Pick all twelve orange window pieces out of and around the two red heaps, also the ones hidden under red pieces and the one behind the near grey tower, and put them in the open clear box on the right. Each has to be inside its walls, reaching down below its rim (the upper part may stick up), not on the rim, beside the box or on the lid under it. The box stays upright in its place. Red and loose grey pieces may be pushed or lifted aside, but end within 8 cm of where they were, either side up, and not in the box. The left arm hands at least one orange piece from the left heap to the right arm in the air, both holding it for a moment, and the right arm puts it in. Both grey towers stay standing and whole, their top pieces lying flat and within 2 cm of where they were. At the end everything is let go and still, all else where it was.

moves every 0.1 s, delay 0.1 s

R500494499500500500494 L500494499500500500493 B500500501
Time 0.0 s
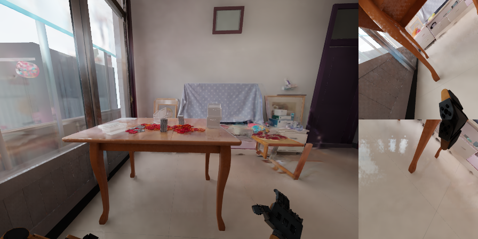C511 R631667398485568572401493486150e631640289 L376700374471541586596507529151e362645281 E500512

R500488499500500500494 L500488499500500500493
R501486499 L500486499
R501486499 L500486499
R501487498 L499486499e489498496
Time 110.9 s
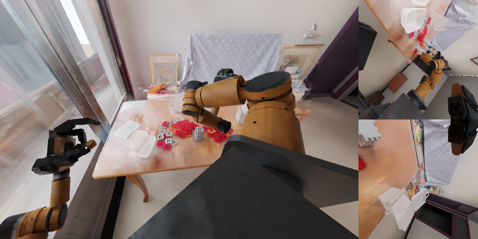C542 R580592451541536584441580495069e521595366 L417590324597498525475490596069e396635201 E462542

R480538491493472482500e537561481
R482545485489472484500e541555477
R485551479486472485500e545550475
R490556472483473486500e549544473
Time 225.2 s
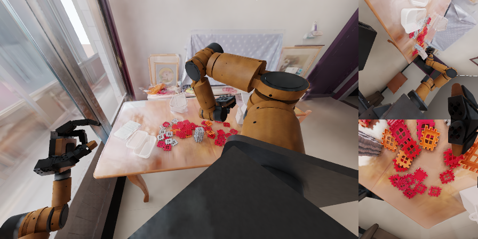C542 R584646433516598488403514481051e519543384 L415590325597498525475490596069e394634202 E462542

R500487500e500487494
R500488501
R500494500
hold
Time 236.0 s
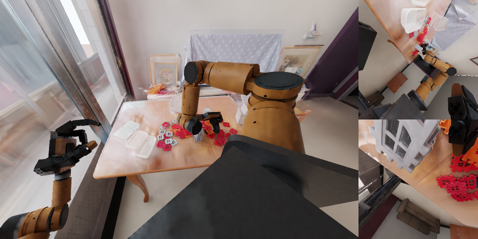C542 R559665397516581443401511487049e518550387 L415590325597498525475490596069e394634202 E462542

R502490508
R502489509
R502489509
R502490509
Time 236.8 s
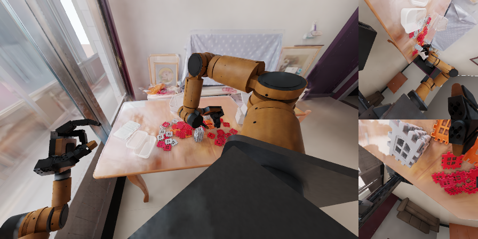C542 R560657404516580443401511487049e522542389 L415590325597498525475490596069e394634202 E462542

R502489509
R502489509
R501490508
R501490508
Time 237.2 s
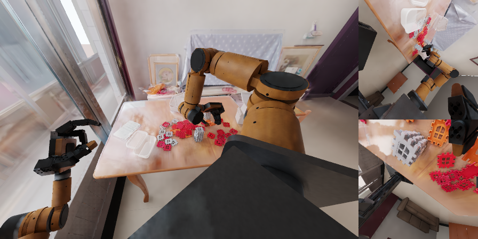C542 R561652408517580443401511487049e525538391 L415590325597498525475490596069e394634202 E462542

R502490509
R502489509
R502489509
R502489509
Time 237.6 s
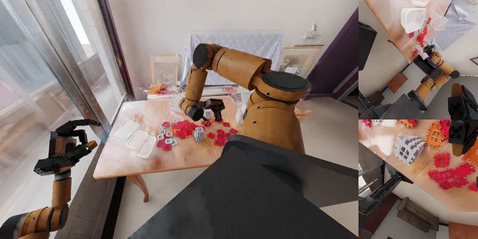C542 R562648412517580443401511487049e528534392 L415590325597498525475490596069e394634202 E462542

R502490508
R501489505
R500487501
R500488500
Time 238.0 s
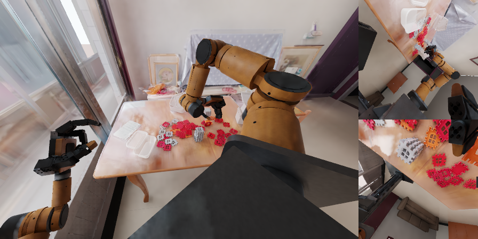C542 R563642414517580443401511487049e531530392 L415590325597498525475490596069e394634202 E462542

R500494500
hold
hold
hold
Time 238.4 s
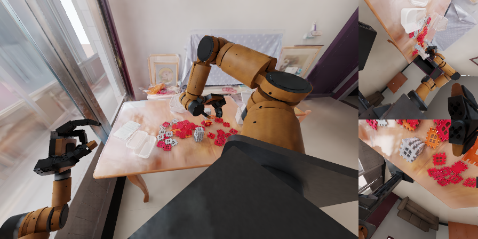C542 R563641414516581443401511488049e535527393 L415590325597498525475490596069e394634202 E462542

R515490507504504499500e508495504
R553466520514515495500e531484513
R593444522521527490500e556477520
R611439505521532488500e570476520
R600450486516529488500e569483515
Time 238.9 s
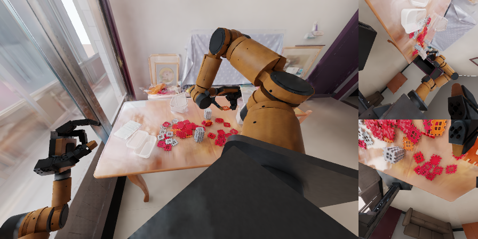C542 R598620420512592462406523526049e550521398 L415590325597498525475490596069e394634203 E462542

R564471482508519492500e547492508
R524490491502507498500e519497502
R504499498
hold
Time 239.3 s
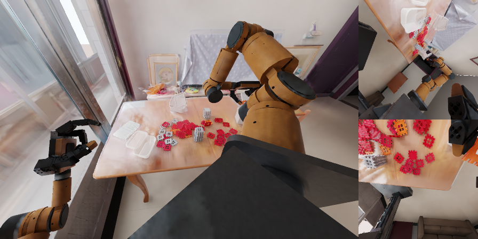C542 R613613415512594467413526543049e564518401 L415590325597498525475490596069e394634202 E462542

hold
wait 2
R515507505501504499500e499508504
R553519518505510497500e502523512
R583519528509512494500e507532516
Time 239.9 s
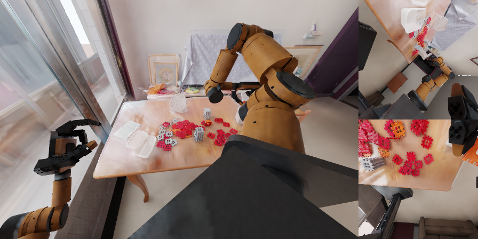C542 R623618419511594469417526549049e565521402 L414590325597498525474490596069e394634202 E462542

R572508524507508494500e508527513
R533500510503503497500e504512505
R507499502
hold
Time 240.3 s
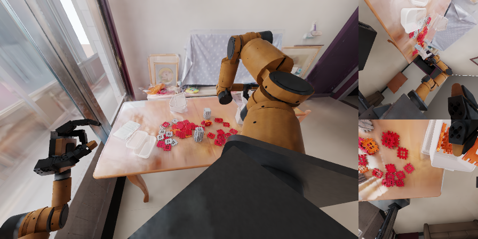C542 R642619424514596474422527557049e566529406 L415590325597498525475490596069e394634202 E462542

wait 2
R501506499
R502512499
R502510500
R501507500
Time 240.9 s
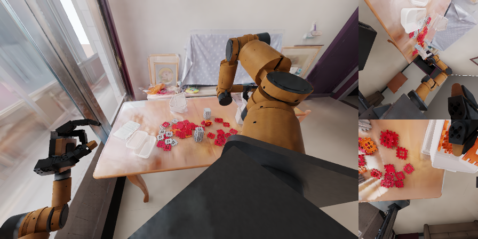C542 R642623424514596474422526557049e565531407 L415590325597498525475490596069e394634202 E462542

R501507500
R500505500
R500502500
R500501500500500500522
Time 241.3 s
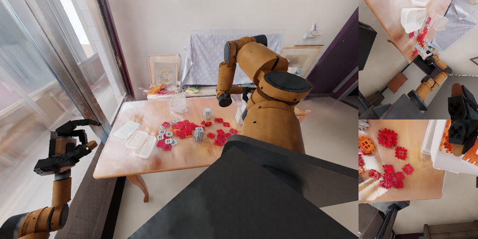C542 R642625424514596474422527557049e564533407 L415590325597498525475490596069e394634202 E462542

R500501500500500500522
R500500500500500500506
hold
hold
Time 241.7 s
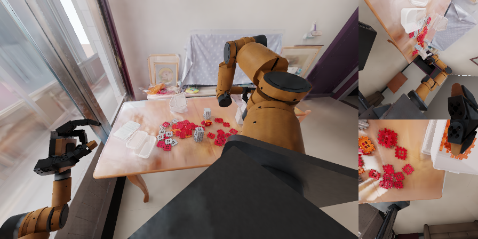C542 R642625424514596474422527557069e564533407 L415590325597498525475490596069e394634202 E462542

hold
hold
R500497500
R500494500
R500491500
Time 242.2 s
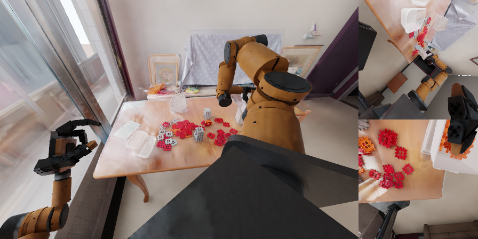C542 R642624424514596474422527557069e565532407 L415590325597498525475490596069e394634202 E462542

R500488500
R500486500
R500486500
R500487500
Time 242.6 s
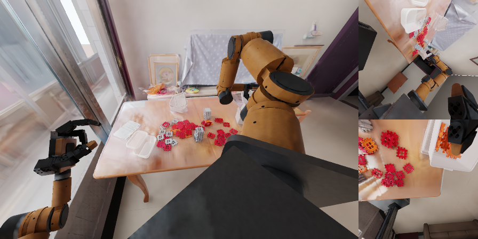C542 R642618424514596474422527557069e568527405 L415590325597498525475490596069e394634202 E462542

R499487501
R499487501
R500488500
R500493500
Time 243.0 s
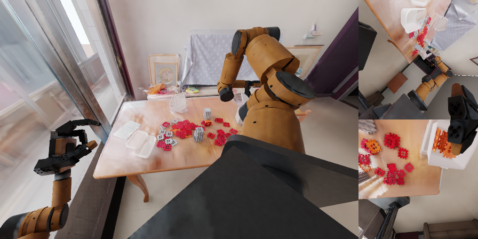C542 R642612424514596474422527557069e570523403 L415590325597498525475490596069e394634202 E462542

hold
hold
hold
R494499505501499499500e494501500
R478497518504495497500e479504500
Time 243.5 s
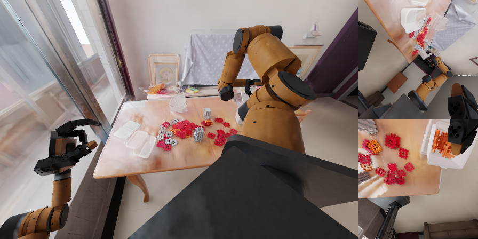C542 R641611425515596475422527557069e567523403 L415590325597498525475490596069e394634202 E462542

R457497532507489496500e461508498
R435503538509484495500e445515495
R416514535509482495500e435526491
R405531521506480497500e432537487
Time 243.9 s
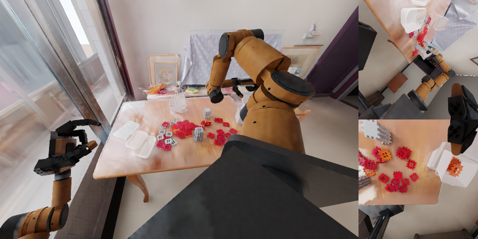C542 R615613440525597492413526543069e548530400 L415590325597498525475490596069e394634202 E462542

R402548501503480499500e435545481
R408560480499482500500e442551477
R422565464496485501500e452552475
R440560455495489501500e464547475
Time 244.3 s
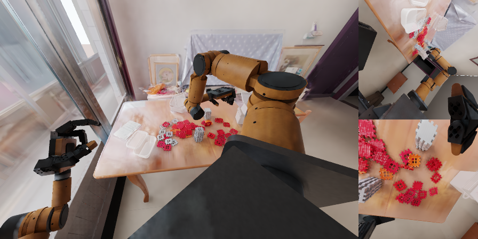C542 R575637435525597500405525518069e525547392 L415590325597498525474490596069e394634202 E462542

R459547458495492501500e475537479
R478529472496496501500e486522487
R493511489e495508495
R499502498
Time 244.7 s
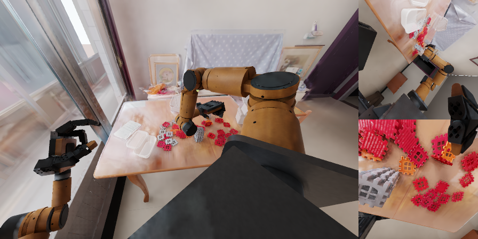C542 R564650423524597497404524511069e517559386 L415590325597498525475490596069e394634202 E462542

hold
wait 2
R500506500
R500512500
R500514500
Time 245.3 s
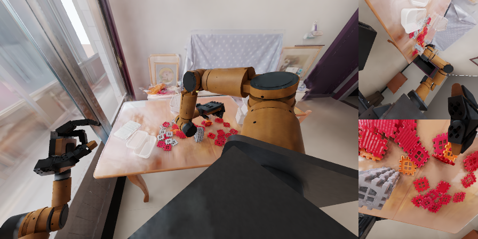C542 R564652423524597497404524511069e516561386 L415590325597498525475490596069e394634202 E462542

R500508500
R500508499
R500512499
R501508494
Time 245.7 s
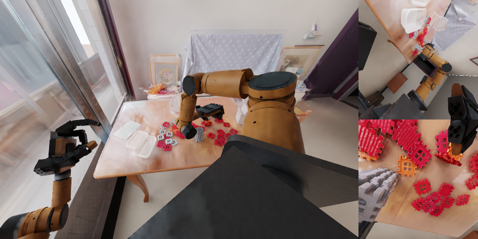C542 R564657423524597497404524511069e516565385 L415590325597498525475490596069e394634202 E462542

R502502488
R502500486
R501500492
R501500492
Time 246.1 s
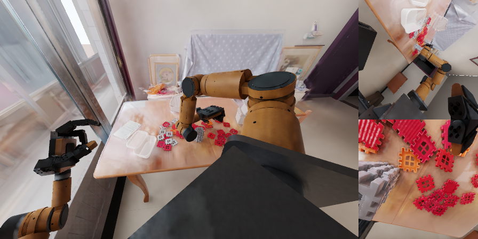C542 R565657418524597497404524511069e515566383 L415590325597498525475490596069e394634202 E462542

R502500488
R502500486
R502500491
R500495500
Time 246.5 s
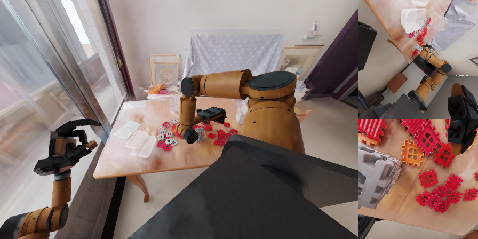C542 R566657414524597497404524511069e514565383 L415590325597498525475490596069e394634202 E462542

R498490505
R498488507
R499487507
R499487506
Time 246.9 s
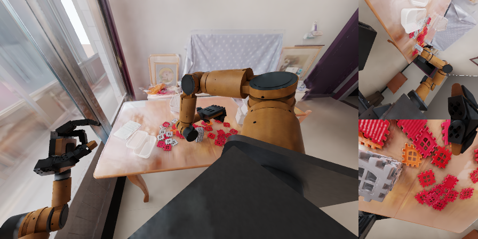C542 R565652416524597497404524511069e515562384 L415590325597498525475490596069e394634202 E462542

R498490505
R498490505
R499489506
R499488506
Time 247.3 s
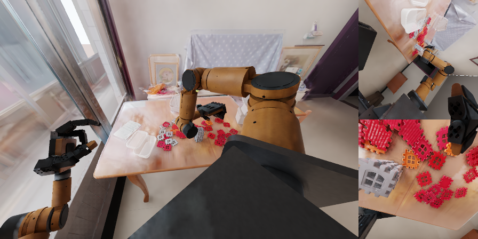C542 R565648418524597497404524511069e516557385 L415590325597498525475490596069e394634202 E462542

R498487506
R498487507
R499491505
R500490502
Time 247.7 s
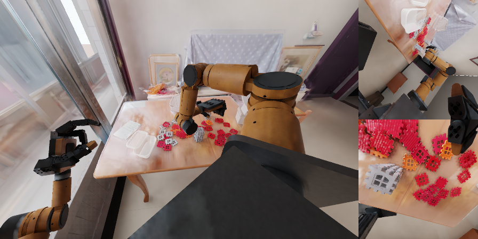C542 R564643421524597497404524511069e517552386 L415590325597498525475490596069e394634202 E462542

R500487501
R500488501
R500494500
hold
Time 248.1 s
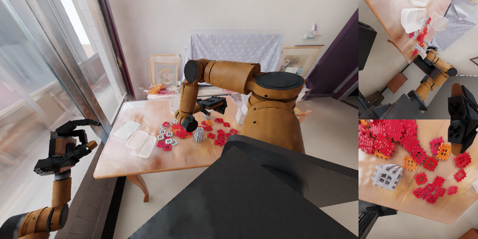C542 R564639421524597497404524511069e518549386 L415590325597498525475490596069e394634202 E462542

hold
hold
R499504501501499501500e498502498
R498513502502496504500e494505493
R498524504502493507500e489509487
